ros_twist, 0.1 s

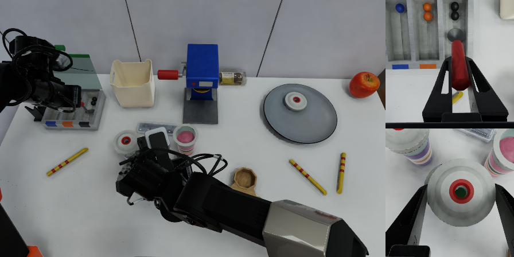R 276 78 122, 67 26 -69, 35 -94 -1, 69. L 441 335 125, 48 1 -88, 0 -100 -1, 15. Camera 56 0 656, 50 2 -86, 3 -100 0

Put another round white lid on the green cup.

right_twist: {linear: {x: 0.001, y: 0.029, z: -0.002}, angular: {x: 0.00, y: 0.00, z: 0.00}}
right_gripper: {position: 0.028}
left_twist: {linear: {x: 0.000, y: 0.000, z: 0.000}, angular: {x: 0.00, y: 0.00, z: 0.00}}
left_gripper: {position: 0.000}
